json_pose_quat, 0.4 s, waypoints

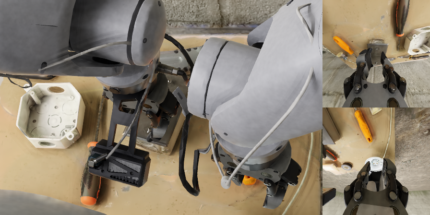R 303 -137 109, -1 1 -100, -25 -97 0, 35. L 394 14 81, 0 0 -100, 21 98 1, 22. Camera -4 -180 979, 41 18 -89, 11 -98 -14
{"right": {"position": [0.303, -0.137, 0.109], "rotation": [0.003, -0.992, 0.124, 0.004], "gripper": 0.035}, "left": {"position": [0.394, 0.014, 0.081], "rotation": [0.002, 0.105, 0.994, 0.003], "gripper": 0.022}}

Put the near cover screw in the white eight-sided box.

{"right": {"position": [0.305, -0.137, 0.110], "rotation": [0.002, -0.992, 0.125, 0.002], "gripper": 0.036}, "left": {"position": [0.394, 0.017, 0.060], "rotation": [0.001, 0.105, 0.994, 0.002]}}
